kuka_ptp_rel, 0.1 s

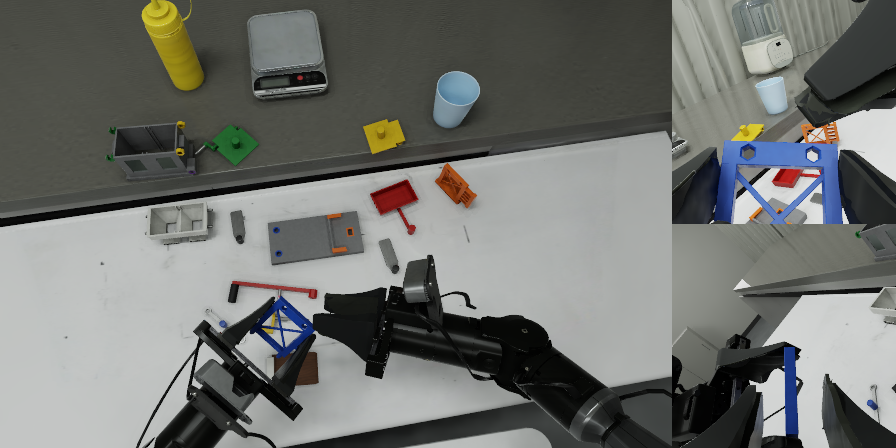R joints 26 78 -41 -68 -46 96, 264 -4 260, 36 92 -15, 62 -36 -70, 30. L joints -37 72 -22 17 -48 6, 261 50 240, 67 -74 -1, -71 -64 -31, 59. Camera 161 1 794, 38 -5 -92, -14 -99 0

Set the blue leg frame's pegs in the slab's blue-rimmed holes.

R: PTP_REL {A1 0.87, A2 0.86, A3 -0.72, A4 0.86, A5 0.55, A6 -0.56}
R: GRIP(27.8)
L: GRIP(19.3)
